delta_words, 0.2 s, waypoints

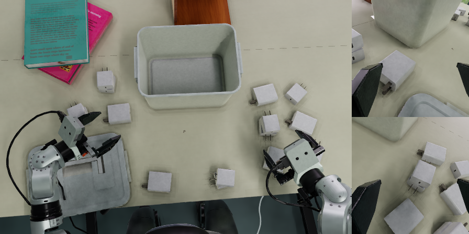R 244 793 164, -33 53 78, 84 -21 50, 82. L -170 840 218, 76 27 59, 64 -19 -74, 82. Camera 918, 0 96 28, 100 0 0

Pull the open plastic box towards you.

R left 8 up 9 away 8 ccw 2 L right 6 up 8 away 5 cw 1 tipleft 1 close 5
